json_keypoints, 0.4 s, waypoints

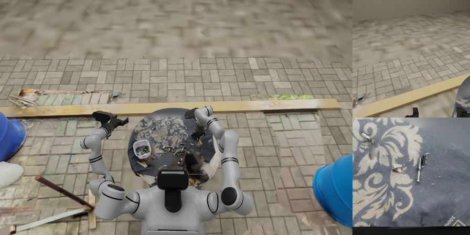R 457 -149 11, 5 2 -100, 44 -90 0, 14. L 521 326 137, 77 -21 -60, -28 -96 -3, 66. Camera -156 -1 1227, 53 -1 -85, 0 -100 1
{"right": {"points": [450.8, -151.5, 131.0, 449.6, -133.4, 11.2, 464.3, -163.9, 11.2]}, "left": {"points": [427.8, 351.1, 208.6, 508.8, 285.4, 135.5, 532.8, 367.5, 138.2]}}

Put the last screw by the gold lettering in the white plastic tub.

{"right": {"points": [450.4, -151.1, 127.9, 452.1, -139.3, 8.1, 460.9, -157.3, 8.1]}}
